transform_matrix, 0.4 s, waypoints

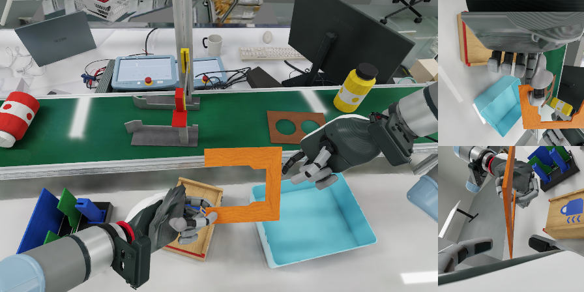R 438 -182 334, -43 85 -30, 68 9 -73, 44, tips -27 89 211, -26 152 213, -33 93 138, -54 91 136, -77 93 132. L 368 -17 276, -3 -100 6, 70 -6 -72, 2, tips 4 119 189, 7 137 191, 21 107 130, 41 110 127, 63 116 119. Camera 182 11 825, 56 -6 -83, -4 -100 5
right matrix: 0.596 0.676 -0.433 0.438 0.520 0.086 0.850 -0.182 0.612 -0.732 -0.301 0.334; gripper: 0.044; thumb: -0.027 0.089 0.211; index: -0.026 0.152 0.213; middle: -0.033 0.093 0.138; ring: -0.054 0.091 0.136; little: -0.077 0.093 0.132
left matrix: -0.717 0.696 -0.027 0.368 -0.020 -0.059 -0.998 -0.017 -0.696 -0.715 0.056 0.276; gripper: 0.002; thumb: 0.004 0.119 0.189; index: 0.007 0.137 0.191; middle: 0.021 0.107 0.130; ring: 0.041 0.110 0.127; little: 0.063 0.116 0.119

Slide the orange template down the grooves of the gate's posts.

right matrix: 0.601 0.669 -0.437 0.434 0.519 0.089 0.850 -0.181 0.608 -0.738 -0.294 0.334; gripper: 0.048; thumb: -0.027 0.089 0.210; index: -0.026 0.151 0.213
left matrix: -0.717 0.696 -0.027 0.368 -0.019 -0.059 -0.998 -0.017 -0.697 -0.715 0.055 0.276; gripper: 0.000
